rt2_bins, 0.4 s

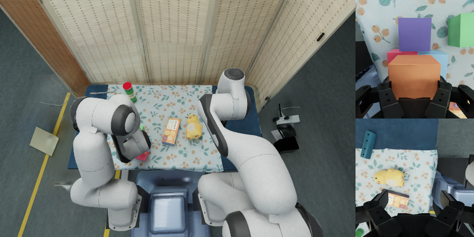R 329 -256 505, -1 -3 -100, -100 -1 1, 85. L 325 187 139, 1 0 -100, 96 -29 1, 61. Camera -92 -26 1340, 45 -3 -89, -4 -100 1

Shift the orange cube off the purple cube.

0 128 128 128 128 128 128 0 127 125 116 128 127 129 193
